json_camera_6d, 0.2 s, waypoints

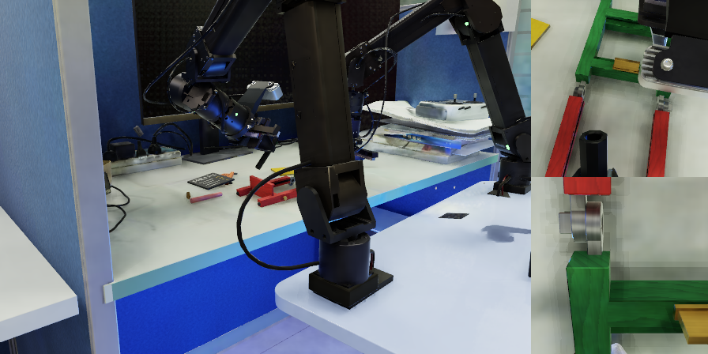R 157 7 924, -9 96 26, -56 -27 78, 13. L 4 -59 846, 60 41 69, 69 18 -70, 10. Camera 267, 0 -97 -26
{"right": {"position": [0.157, 0.007, 0.924], "rotation": [-0.823, 0.074, -0.563, -0.560, -0.268, 0.784], "gripper": 0.013}, "left": {"position": [0.004, -0.059, 0.846], "rotation": [0.413, -0.894, 0.173, 0.687, 0.182, -0.703], "gripper": 0.010}}

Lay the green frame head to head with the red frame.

{"right": {"position": [0.159, 0.007, 0.925], "rotation": [-0.826, 0.083, -0.557, -0.559, -0.235, 0.795], "gripper": 0.000}, "left": {"position": [0.004, -0.059, 0.846], "rotation": [0.412, -0.895, 0.173, 0.688, 0.180, -0.703], "gripper": 0.000}}
